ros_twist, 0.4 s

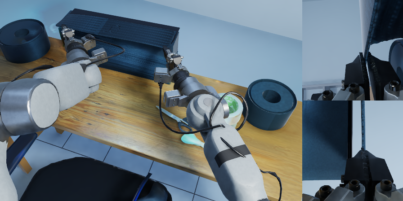R 824 216 204, 79 61 -1, 1 0 100, 2. L 812 597 200, 68 73 -3, -1 -2 -100, 3. Camera 122 -6 785, 61 24 -75, 36 -93 0

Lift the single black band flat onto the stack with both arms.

right_twist: {linear: {x: 0.036, y: 0.004, z: -0.030}, angular: {x: 0.02, y: 0.01, z: 0.01}}
right_gripper: {position: 0.000}
left_twist: {linear: {x: 0.038, y: 0.001, z: -0.027}, angular: {x: 0.01, y: -0.01, z: 0.00}}
left_gripper: {position: 0.000}
